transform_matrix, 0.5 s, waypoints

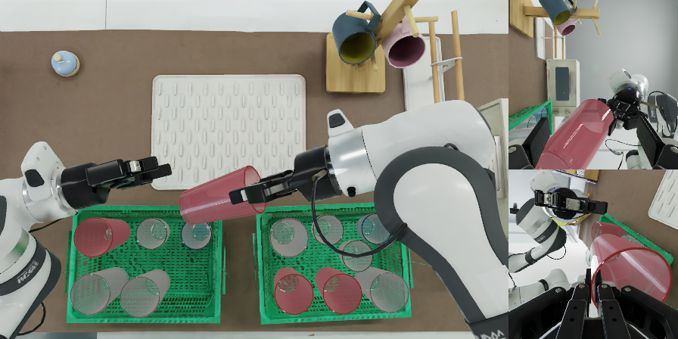R 468 1 333, -21 85 -47, 23 -43 -87, 7. L 522 129 302, 24 -97 0, 0 0 100, 88. Camera 453 -16 879, 11 -2 -99, -1 -100 2
right matrix: 0.949 0.235 -0.212 0.468 0.296 -0.426 0.855 0.001 0.110 -0.874 -0.474 0.333; gripper: 0.007
left matrix: 0.970 -0.002 0.243 0.522 0.243 0.003 -0.970 0.129 0.001 1.000 0.004 0.302; gripper: 0.088

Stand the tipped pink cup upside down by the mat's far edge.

right matrix: 0.987 0.087 -0.132 0.515 0.147 -0.197 0.969 -0.025 0.058 -0.977 -0.207 0.340; gripper: 0.000
left matrix: 0.970 -0.003 0.242 0.522 0.242 0.002 -0.970 0.129 0.002 1.000 0.002 0.302
